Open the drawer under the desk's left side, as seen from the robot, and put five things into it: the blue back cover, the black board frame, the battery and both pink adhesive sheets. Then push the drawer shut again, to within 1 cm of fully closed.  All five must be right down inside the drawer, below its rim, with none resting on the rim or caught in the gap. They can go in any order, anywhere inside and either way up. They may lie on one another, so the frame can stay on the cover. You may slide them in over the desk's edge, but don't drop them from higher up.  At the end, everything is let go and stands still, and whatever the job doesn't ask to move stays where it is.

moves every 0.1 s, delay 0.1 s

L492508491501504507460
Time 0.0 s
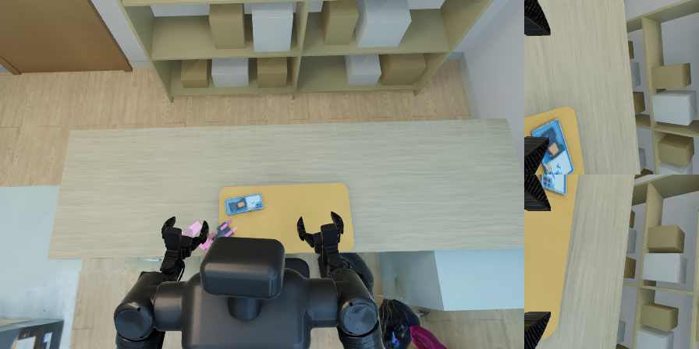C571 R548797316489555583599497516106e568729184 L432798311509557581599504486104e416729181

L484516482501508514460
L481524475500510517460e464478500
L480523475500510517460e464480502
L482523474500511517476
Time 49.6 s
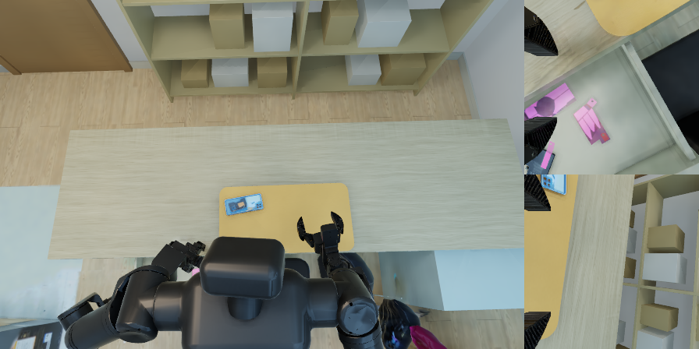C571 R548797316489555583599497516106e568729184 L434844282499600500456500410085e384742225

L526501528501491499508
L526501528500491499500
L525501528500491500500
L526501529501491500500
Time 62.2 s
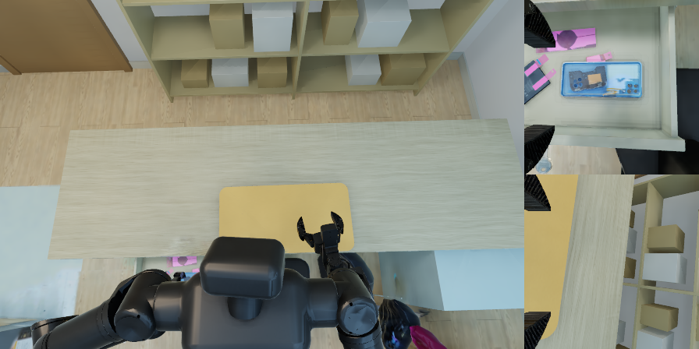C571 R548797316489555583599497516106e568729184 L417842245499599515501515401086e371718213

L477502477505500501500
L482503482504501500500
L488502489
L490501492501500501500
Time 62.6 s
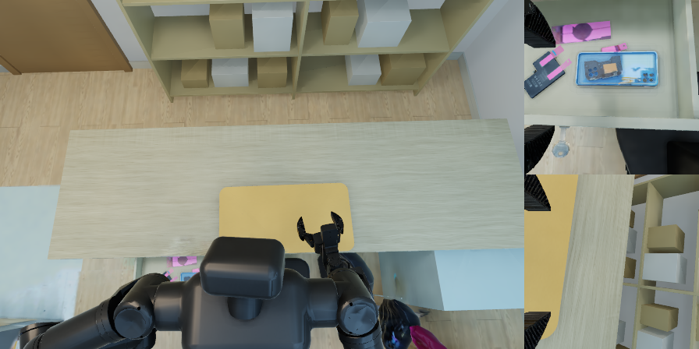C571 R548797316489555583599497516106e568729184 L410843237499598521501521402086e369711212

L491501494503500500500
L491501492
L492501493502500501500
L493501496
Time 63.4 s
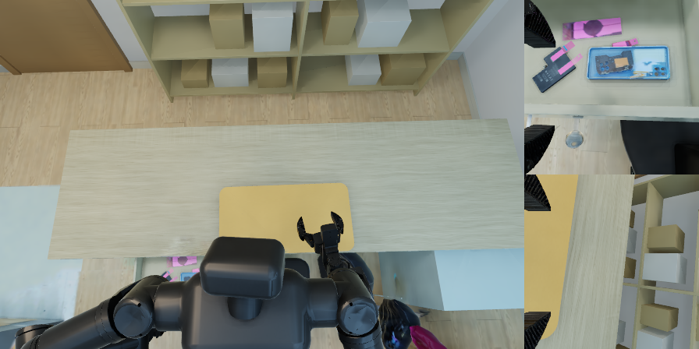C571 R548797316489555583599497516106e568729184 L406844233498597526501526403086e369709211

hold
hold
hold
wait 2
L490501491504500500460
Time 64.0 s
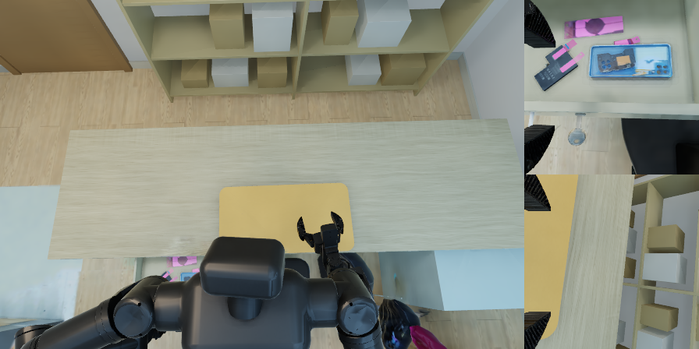C571 R548797316489555583599497516106e568729184 L405844233498596528501528404083e369708210

L480503482507500500460
L472505471506500501460
L473505473506500500460
L473505473506500500460
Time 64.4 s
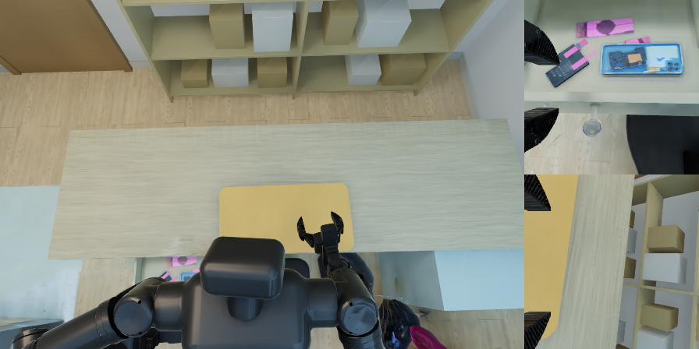C571 R548797316489555583599497516106e568729184 L397845225499593537501537407040e370707207

L473505474507500501460
L473506473507500501474
L475506472506500500489
L479510479505501501500
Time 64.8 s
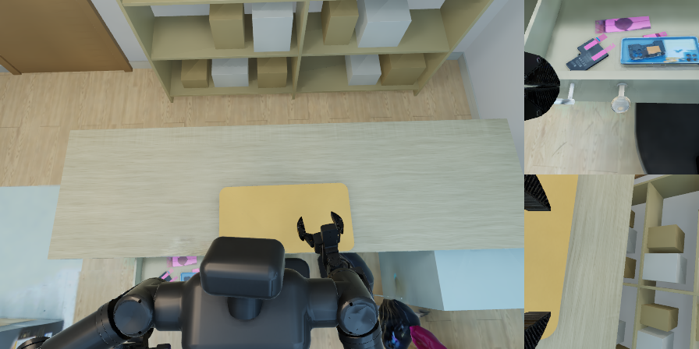C571 R548797316489555583599497516106e568729184 L387847215499588547501547412000e373709203

L484513484504501501500
L491520492
L494526495
L498528500
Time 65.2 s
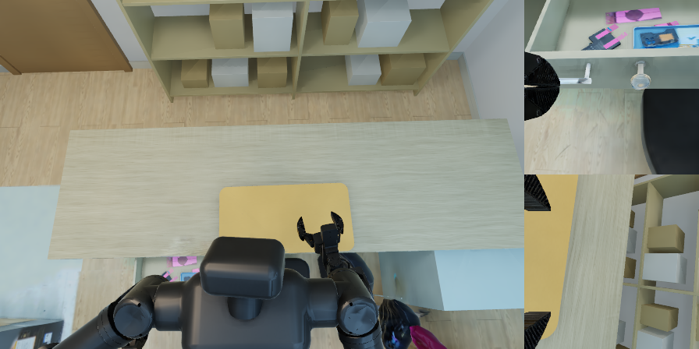C571 R548797316489555583599497516106e568729184 L382854210498587550500550413000e378716199

L500528501
L501520504
L501512506
L500506509
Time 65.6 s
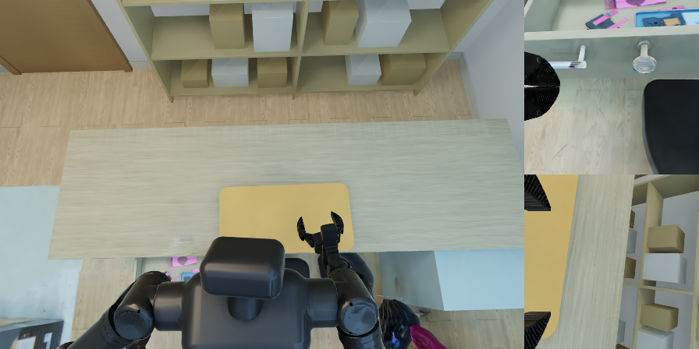C571 R548797316489555583599497516106e568729184 L382862211498587550500550413000e383723199

L501504511
L502502516
L501500520
L500500528
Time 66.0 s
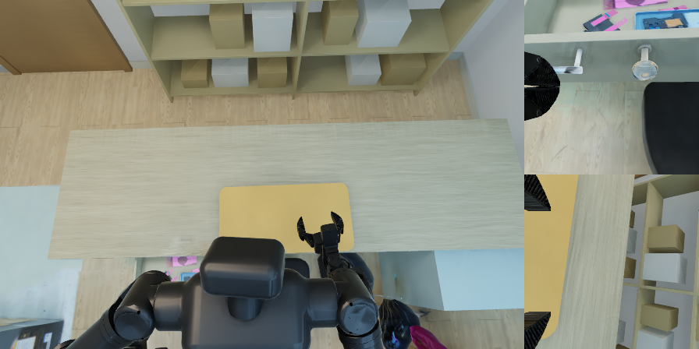C571 R548797316489555583599497516106e568729184 L382863215498587549500549413000e382724200

L500499536
L500499544503500500500
L500499546503500500500
L500499544
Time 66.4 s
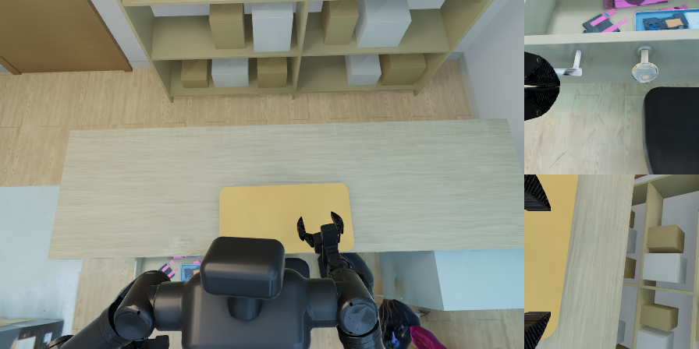C571 R548797316489555583599497516106e568729184 L382863227498587549500549413000e379723203

L501498544
L501498544
L501498544
L501498544
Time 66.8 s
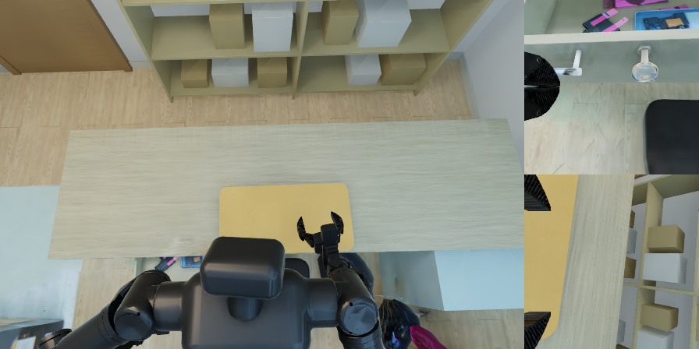C571 R548797316489555583599497516106e568729184 L382864241498587549500549413000e377723207

L501498544
L501498545
L501498545
L501497542
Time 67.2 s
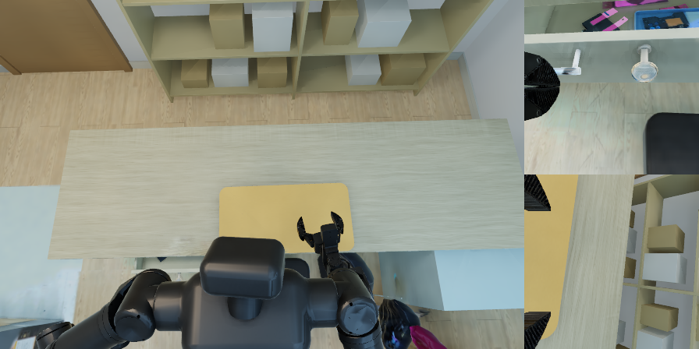C571 R548797316489555583599497516106e568729184 L382864255498587548500548413000e375724211

L500497537
L500497530
L500498520
L500498517
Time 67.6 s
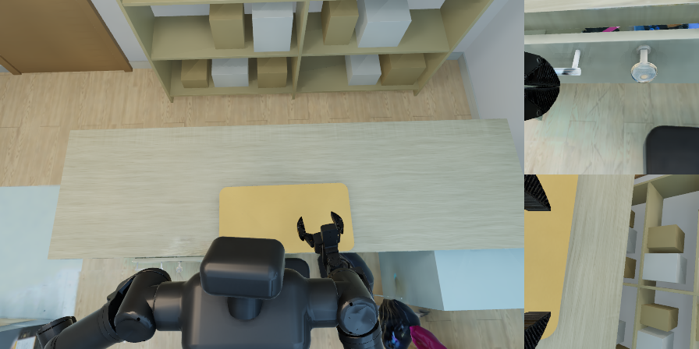C571 R548797316489555583599497516106e568729184 L382863265498587549501549413000e375726214

L500498516
L500498517
L500498516
L500498515
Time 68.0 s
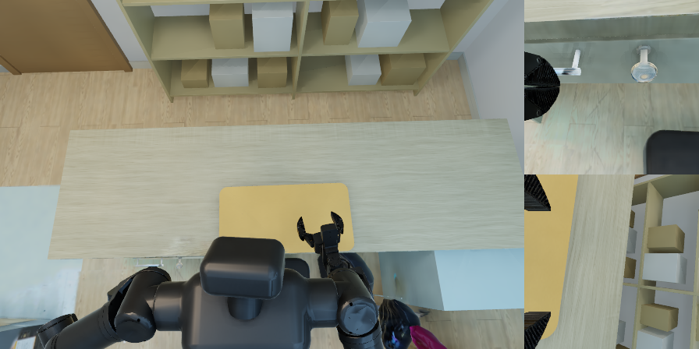C571 R548797316489555583599497516106e568729184 L382864268498587549501549413000e374726215

L500498514
L500498514
L500498514
L500498511
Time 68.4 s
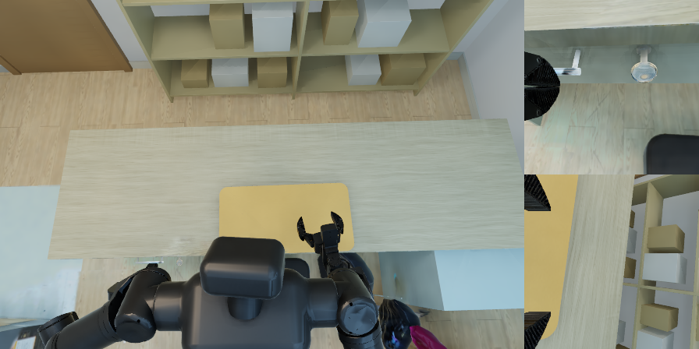C571 R548797316489555583599497516106e568729184 L382864272498587549501549413000e374727216

L500497508
L501498505
L501498505
L500498505
L500498505
L500498504
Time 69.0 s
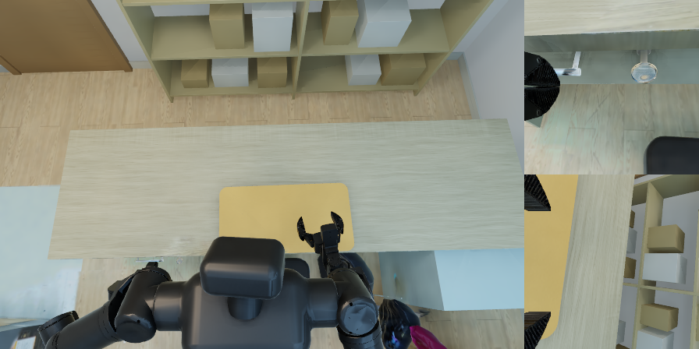C571 R548797316489555583599497516106e568729184 L382863272498587550501550413000e374727217

L500499503
L500499502
hold
hold
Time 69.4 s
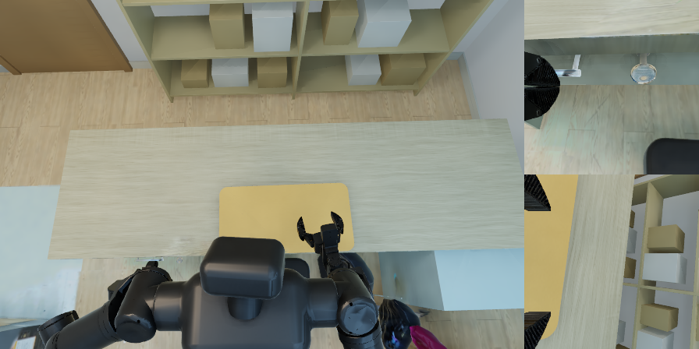C571 R548797316489555583599497516106e568729184 L382863273498587550500550413000e374726216

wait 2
L500490490500500500540
L500480479500500500540
L500476471499500500540
L501477466498500500540
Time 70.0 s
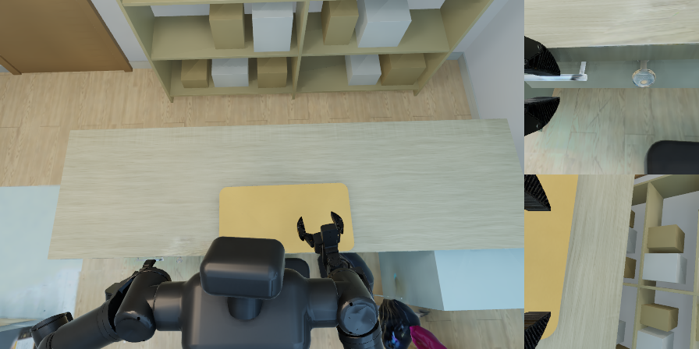C571 R548797316489555583599497516106e568729184 L381856269498586552500552414036e371720216

L501476466498500499540
L502476466498500499533
L501487477498500500520
L502498486498500500509
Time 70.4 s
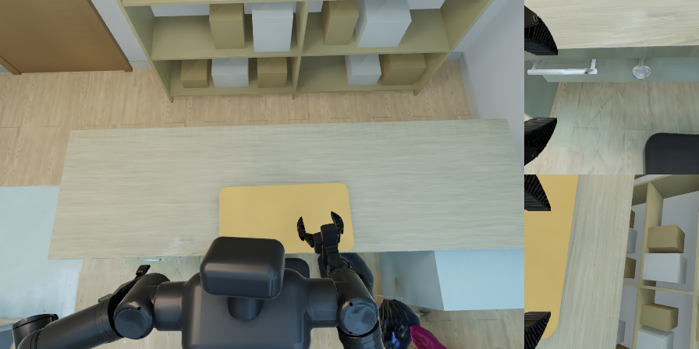C571 R548797316489555583599497516106e568729184 L382847259498586551500551414077e367711217

L500501494
L500501495
L500502495
L500502495
L500502495
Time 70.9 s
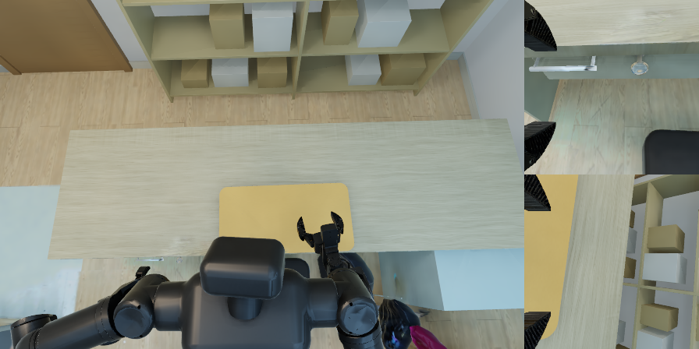C571 R548797316489555583599497516106e568729184 L382847259498586551500551414080e366710217

L500501496
L500501497
hold
hold
